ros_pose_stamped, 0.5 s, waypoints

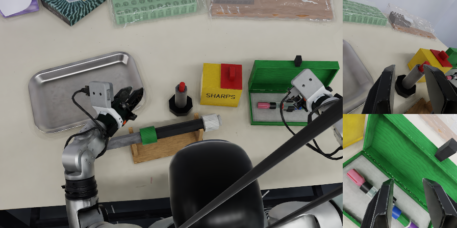R 382 -295 112, 84 19 -51, 43 -80 42, 31. L 381 109 159, 79 -59 -16, -48 -76 45, 31. Camera -104 74 908, 48 -5 -87, -11 -99 0
right_pose: {position: {x: 0.3824, y: -0.2952, z: 0.1125}, orientation: {x: 0.813, y: 0.308, z: 0.489, w: 0.071}}
right_gripper: {position: 0.0313}
left_pose: {position: {x: 0.3811, y: 0.1093, z: 0.1594}, orientation: {x: 0.760, y: -0.065, z: 0.548, w: 0.344}}
left_gripper: {position: 0.0307}

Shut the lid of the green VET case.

right_pose: {position: {x: 0.4067, y: -0.3081, z: 0.1424}, orientation: {x: 0.825, y: 0.013, z: 0.564, w: 0.045}}
right_gripper: {position: 0.0323}
left_pose: {position: {x: 0.3811, y: 0.1092, z: 0.1595}, orientation: {x: 0.760, y: -0.066, z: 0.548, w: 0.344}}
left_gripper: {position: 0.0306}
